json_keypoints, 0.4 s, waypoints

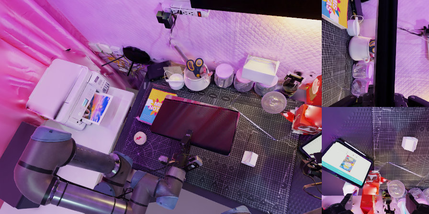R 374 -425 419, 47 -1 -88, 3 100 0, 88. L 387 36 265, 97 2 -25, 25 1 97, 25. Camera 192 -152 1210, 27 35 -90, 33 -91 -25
{"right": {"points": [317.7, -423.9, 525.4, 372.3, -478.9, 419.2, 375.3, -371.4, 419.5]}, "left": {"points": [271.2, 34.0, 295.4, 392.9, 36.0, 286.9, 381.7, 35.8, 243.7]}}

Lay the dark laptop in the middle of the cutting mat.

{"right": {"points": [317.7, -423.9, 525.4, 372.3, -478.9, 419.2, 375.3, -371.4, 419.6]}, "left": {"points": [300.4, -4.2, 173.5, 419.0, -2.1, 152.9, 413.9, -2.1, 133.5]}}
